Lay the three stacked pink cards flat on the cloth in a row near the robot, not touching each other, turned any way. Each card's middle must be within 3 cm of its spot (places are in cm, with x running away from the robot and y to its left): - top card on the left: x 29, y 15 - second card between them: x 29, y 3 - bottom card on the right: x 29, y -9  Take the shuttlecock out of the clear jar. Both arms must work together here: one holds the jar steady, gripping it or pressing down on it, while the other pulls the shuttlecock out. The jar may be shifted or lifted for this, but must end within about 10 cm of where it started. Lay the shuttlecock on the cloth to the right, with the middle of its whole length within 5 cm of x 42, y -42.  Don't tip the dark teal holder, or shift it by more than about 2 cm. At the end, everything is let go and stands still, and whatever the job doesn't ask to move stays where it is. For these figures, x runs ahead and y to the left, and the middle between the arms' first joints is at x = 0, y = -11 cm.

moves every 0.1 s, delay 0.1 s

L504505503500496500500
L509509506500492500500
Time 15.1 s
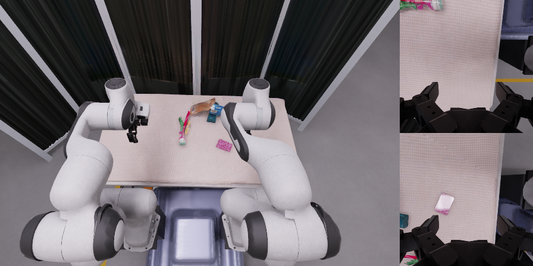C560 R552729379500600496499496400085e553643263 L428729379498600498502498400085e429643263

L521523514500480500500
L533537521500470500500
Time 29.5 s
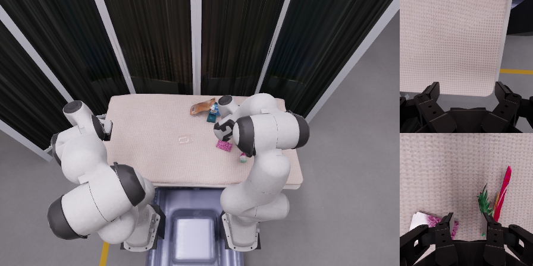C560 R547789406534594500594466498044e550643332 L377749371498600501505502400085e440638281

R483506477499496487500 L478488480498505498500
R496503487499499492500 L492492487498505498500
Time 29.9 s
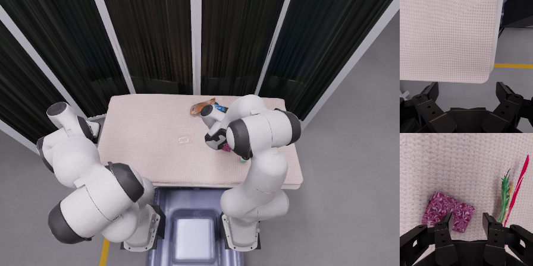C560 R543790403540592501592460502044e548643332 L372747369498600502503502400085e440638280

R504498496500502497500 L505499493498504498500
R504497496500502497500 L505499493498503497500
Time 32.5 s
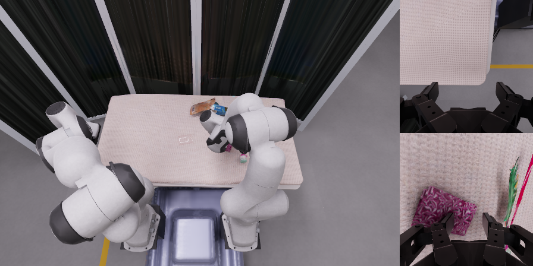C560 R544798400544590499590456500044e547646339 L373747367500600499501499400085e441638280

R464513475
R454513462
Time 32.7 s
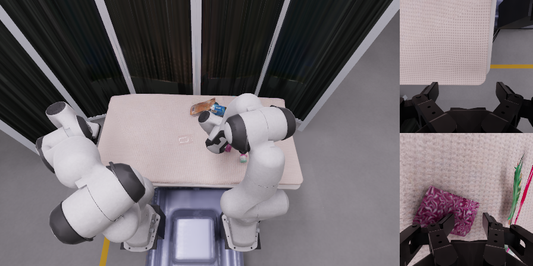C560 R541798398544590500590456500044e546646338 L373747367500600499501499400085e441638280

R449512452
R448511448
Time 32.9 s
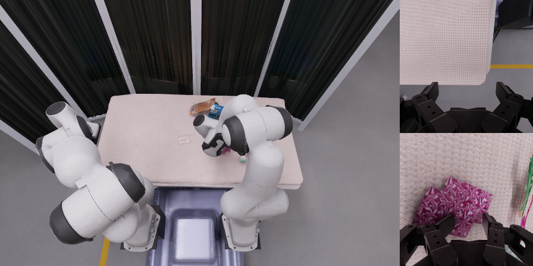C560 R533800392544590500590456501044e544646338 L373747367500600499501499400085e441638280

R449508448
R449507451
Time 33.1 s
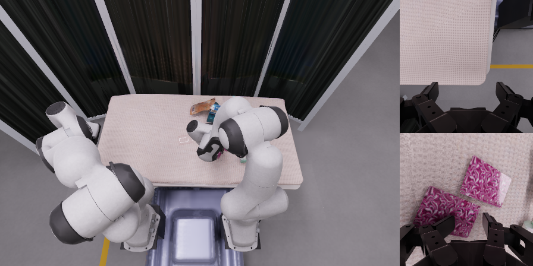C560 R525801385543590501590457501044e541646337 L373747367500600499501499400085e441638280

R449506453
R446506460
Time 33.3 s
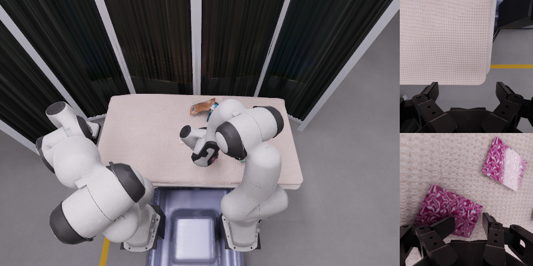C560 R516802378543590501590457501044e538646335 L373747367500600499501499400085e441638280

R443507465
R438509474
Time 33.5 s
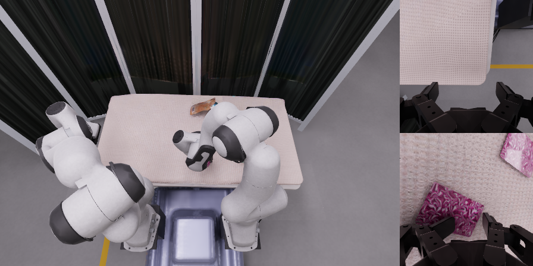C560 R508801372543590502590457501044e535646334 L373746367500600499501499400085e441638280

R433511482
R429513490
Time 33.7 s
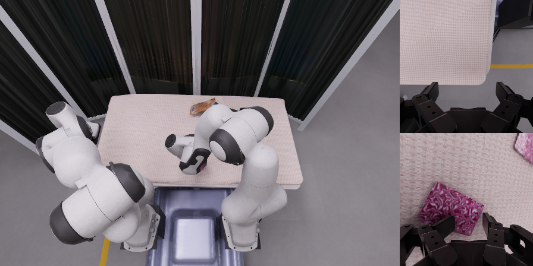C560 R499800369543590503590457501044e531647334 L373746367500600499501499400085e441638280

R427515494497502500500
R426516497497502500500
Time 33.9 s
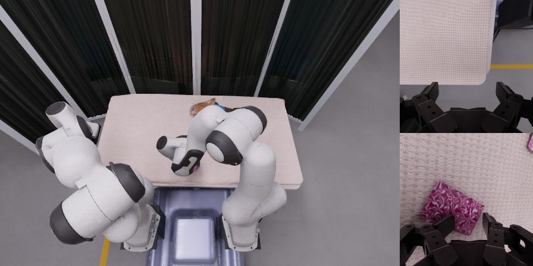C560 R489800368543590504590457501044e528649335 L373746367500600499501499400085e441638280

R425517498497503500500
R425517498497503501500
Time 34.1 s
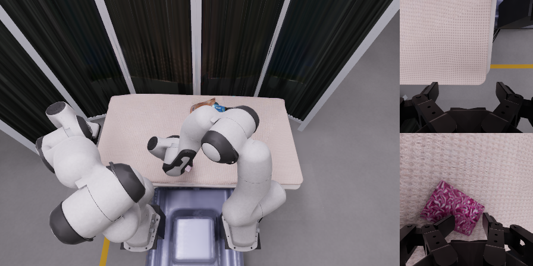C560 R476800368543590504590457501044e522653338 L373746367500600499501499400085e441638280

R424518498496503501500
R425518498496503501500
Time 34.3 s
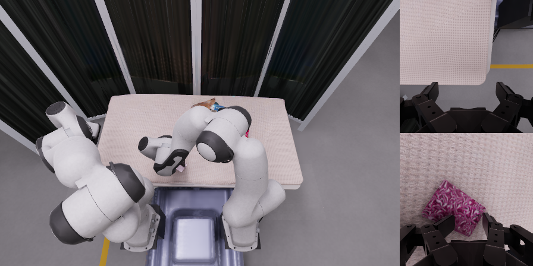C560 R469800368543590504590457501044e519655339 L373746367500600499501499400085e441638280

R424518499496503500500
R424517499497503500500
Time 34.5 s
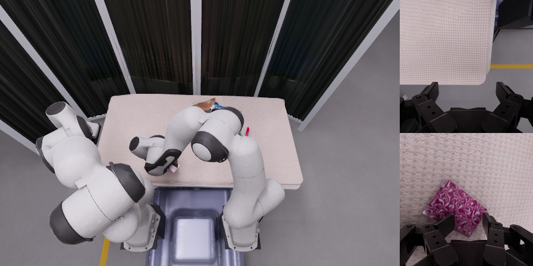C560 R456800367543590504590457501044e513661341 L373746367500600499501499400085e441638280

R424517499497503500500
R431516500497503500500
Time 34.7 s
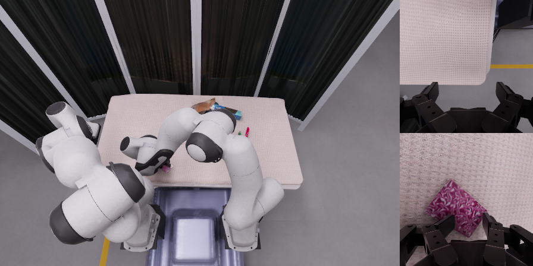C560 R448799367543590504590457501044e509664342 L373746367500600499501499400085e441638280

R438515501497503500500
R453515503497503500500
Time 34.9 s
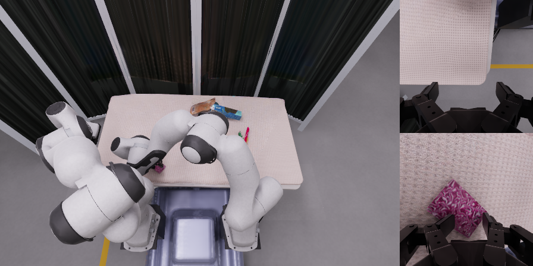C560 R438799366543590504590457501044e505668342 L373747367500600499501499400085e441638280

R465515504497503500500
R479515505497503500500
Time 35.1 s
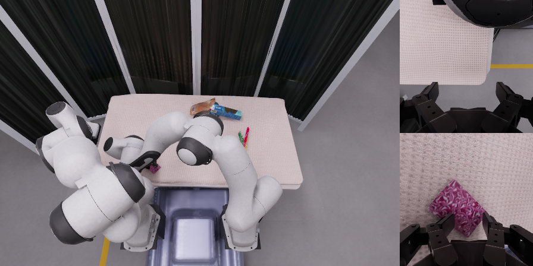C560 R433799366543590503590457501044e502672342 L373747367500600499501499400085e441638280

R488515505497503500500
R493507505497502500500
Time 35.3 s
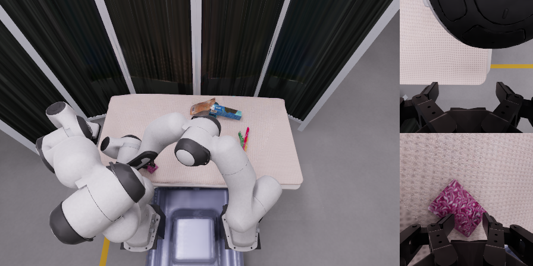C560 R431799366543590503590457501044e501673342 L373747367500600499501499400085e441638280

R495498504497502500500
R497480504497502501500
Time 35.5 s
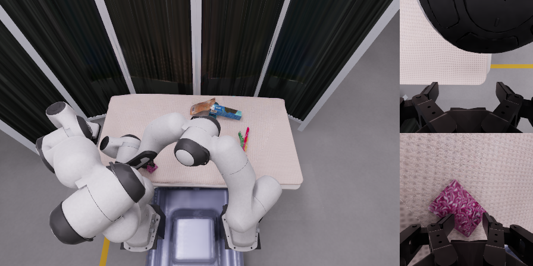C560 R431798367543590502590457500044e500673342 L373747367500600499501499400085e441638280

R500464503
R519465505
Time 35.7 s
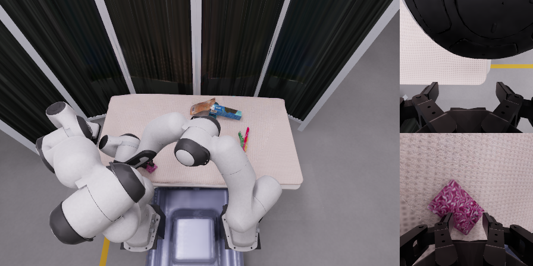C560 R430793366543590501590457499044e501671341 L373747367500600499501499400085e441638280

R538471507
R568485508
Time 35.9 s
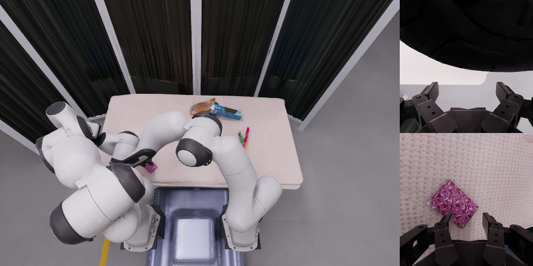C560 R432788367543590501590457498044e504668341 L373747367500600499501499400085e441638280

R590496508
R602502507498499502500
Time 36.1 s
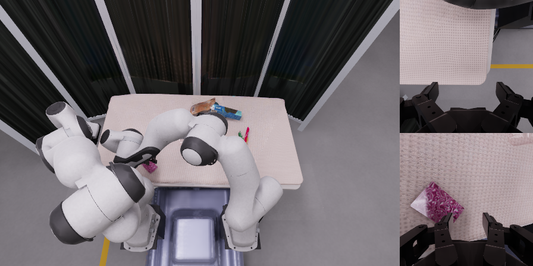C560 R446787368545589501589455498044e511660339 L373747367500600499501499400085e441638280

R607503505498498503500
R608501502499498503500
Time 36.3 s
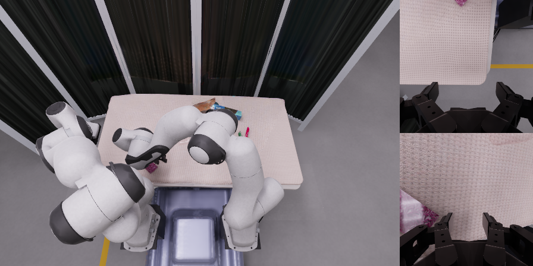C560 R461788370546589500589454498044e519654337 L373747367500600499501499400085e441638280

R607499501499498504500
R575497499499498504500
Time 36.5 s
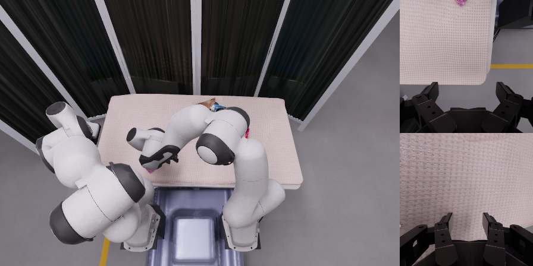C560 R473788370546589500589454499044e524650334 L373747367500600499501499400085e441638280

R545497499500498504500
R517497499500498504500
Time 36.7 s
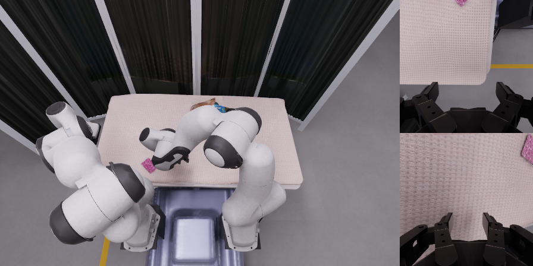C560 R484787369546589500589454498044e528646329 L373747367500600499501499400085e441638280

R502500499499498505500
R498502500498498504500
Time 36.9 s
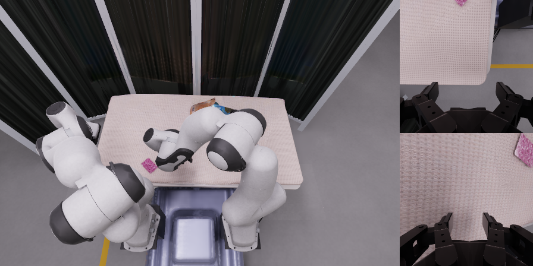C560 R484786369546589501589454498044e529645328 L373747367500600499501499400085e441638280

R497503500498498504500
R499503501499499503500
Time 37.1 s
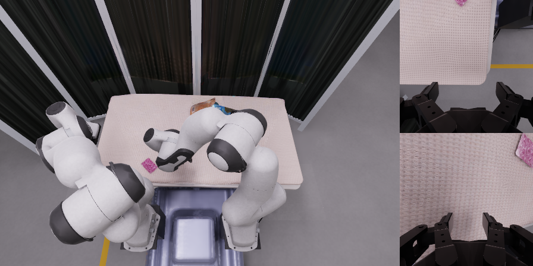C560 R484787369544590501590456499044e529645328 L373747367500600499501499400085e441638280

R501502502
R502501502
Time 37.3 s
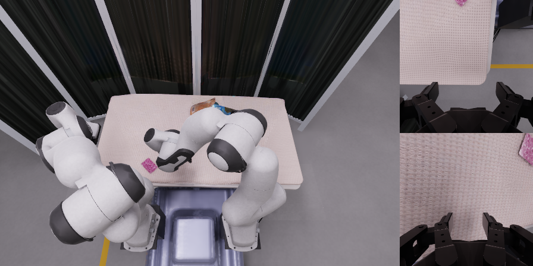C560 R483787369543590500590457500044e529645328 L373747367500600499501499400085e441638280

R502500502
hold
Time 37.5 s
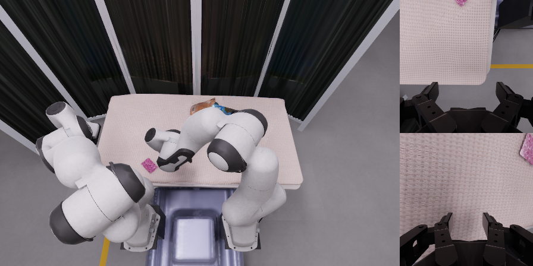C560 R484787369543590500590457500044e530645328 L373747367500600499501499400085e441638280

hold
hold
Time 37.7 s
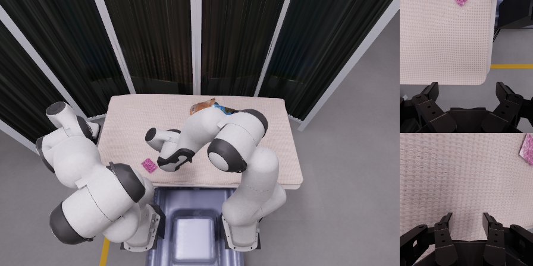C560 R484787369543590500590457500044e530644328 L373747367500600499501499400085e441638280

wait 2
R507501503
R514501507
R534503519
R551504529
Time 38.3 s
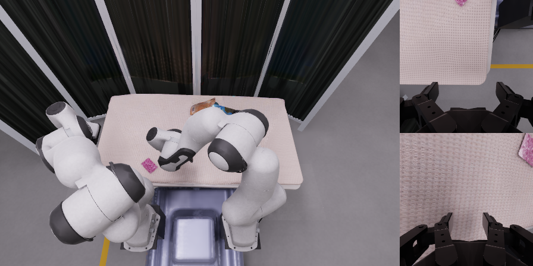C560 R489788371542591499591458499044e531644327 L373747367500600499501499400085e441638280

R568504539
R578505544
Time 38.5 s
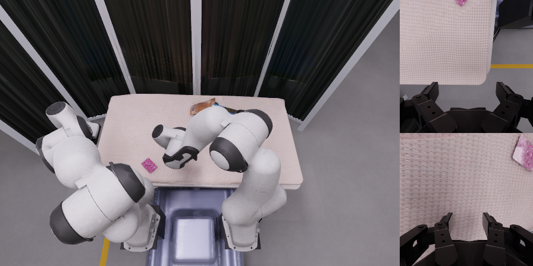C560 R499788377542591499591458499044e535643327 L373747367500600499501499400085e441638280

R582505546
R581505545
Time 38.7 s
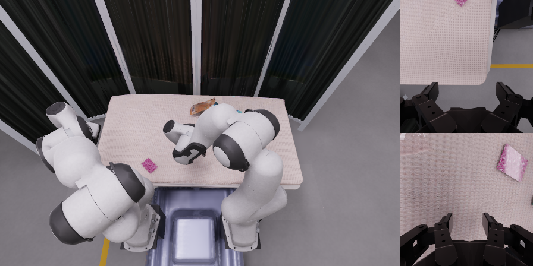C560 R509789383542591499591458499044e537643328 L373747367500600499501499400085e441638280

R579505544
R577505543
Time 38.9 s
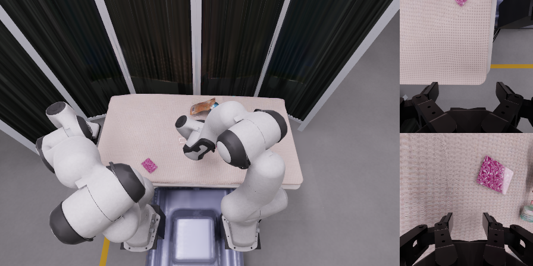C560 R522790389542591499591458498044e541642329 L373747367500600499501499400085e441638280

R568507538
R559509534
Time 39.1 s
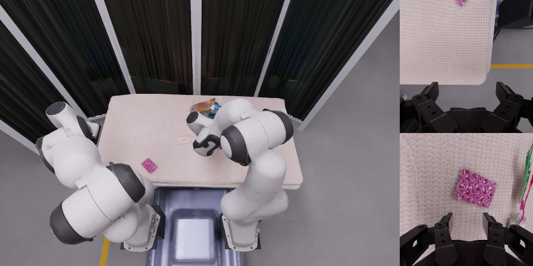C560 R536790396542591499591458498044e545642330 L373747367500600499501499400085e441638280

R538521524
R521534516
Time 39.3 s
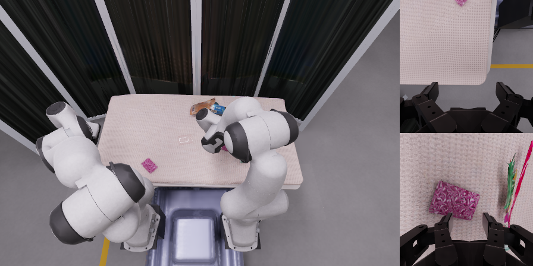C560 R543791399542591500591458498044e547643331 L373747367500600499501499400085e441638280

R507538509
R499538508
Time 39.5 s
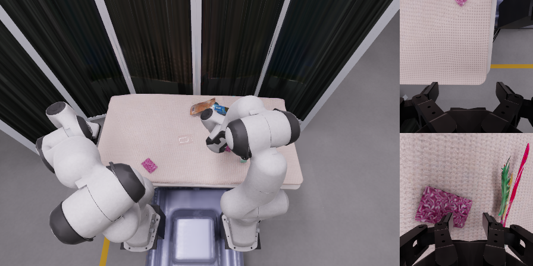C560 R545796399541591500591459500044e547645335 L373747367500600499501499400085e441638280

R493528504
R488518501
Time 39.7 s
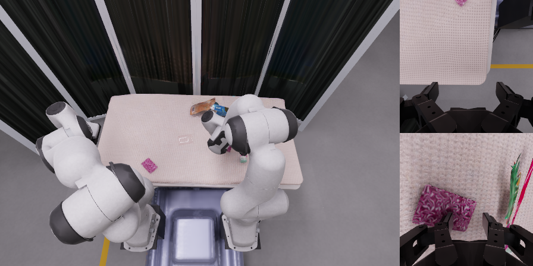C560 R545798399541591500591459501044e547646338 L373747367500600499501499400085e441638280

R476513489
R465511477
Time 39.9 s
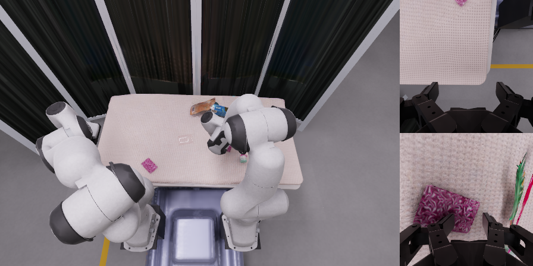C560 R543799398541591500591459501044e547646338 L373747367500600499501499400085e441638280

R454510465
R449510455
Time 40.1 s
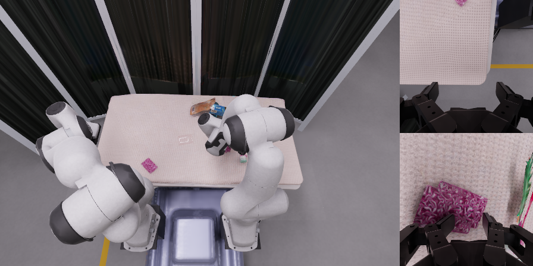C560 R535800393541591501591459501044e544646337 L373747367500600499501499400085e441638280

R448508451
R450506450500502497500
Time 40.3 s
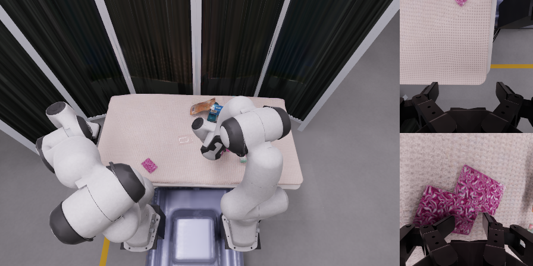C560 R526802386540592501592460502044e541646337 L373747367500600499501499400085e441638280

R451504453500502497500
R451503455501502496500
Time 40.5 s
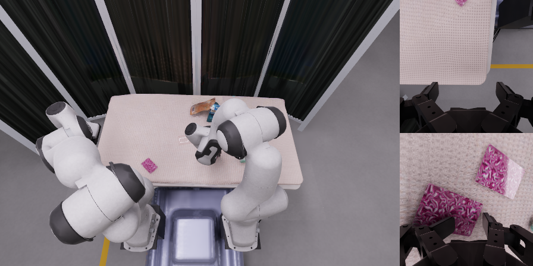C560 R520802381540592500592460502044e539646336 L373747367500600499501499400085e441638280

R448503462501502496500
R444504467501502496500
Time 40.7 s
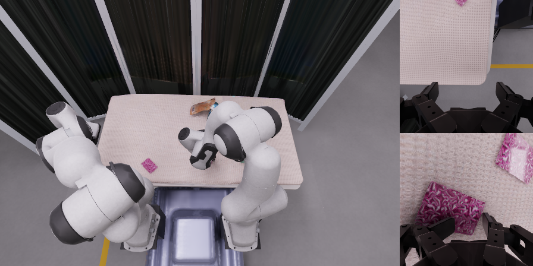C560 R512802375540592500592460502044e536646334 L373747367500600499501499400085e441638280

R439506475501502496500
R435508483501503496500
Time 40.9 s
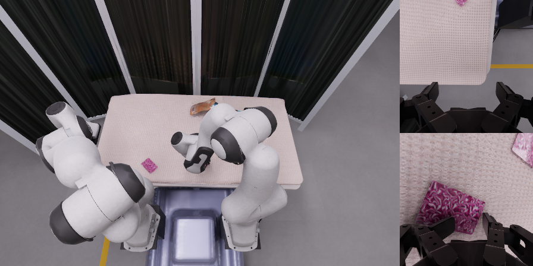C560 R504801370540592501592460502044e533646333 L373747367500600499501499400085e441638280

R431510490500503497500
R429512494499503497500
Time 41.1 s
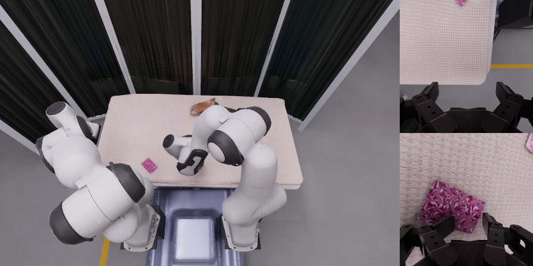C560 R492801368540592502592460502044e529648334 L373747367500600499501499400085e441638280

R428513496499503497500
R427513497499503496500
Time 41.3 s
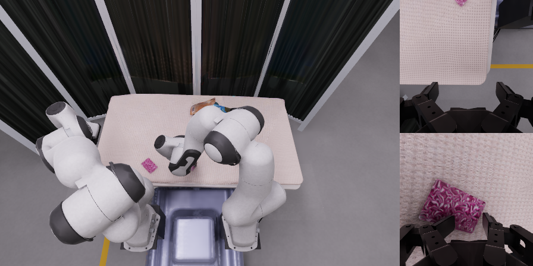C560 R485801368540592502592460503044e526650335 L373747367500600499501499400085e441638280

R433512497499504496500
R439510497499504496500
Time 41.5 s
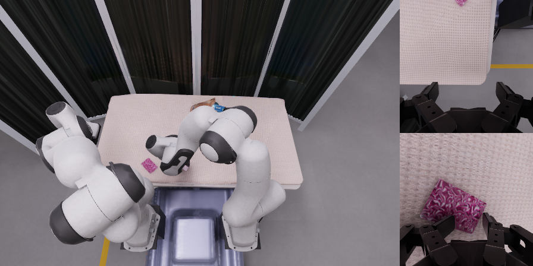C560 R473800368540592502592460503044e521653338 L373747367500600499501499400085e441638280

R454509497499504496500
R467509498499504497500
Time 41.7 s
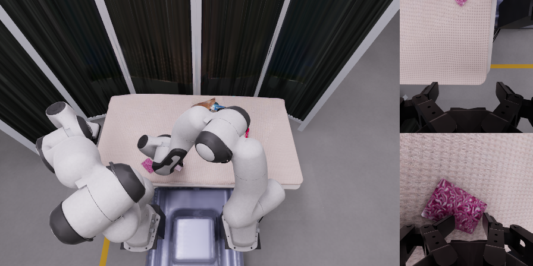C560 R466800368540592502592460503044e518656339 L373747367500600499501499400085e441638280

R480509498500504497500
R489509498500503497500
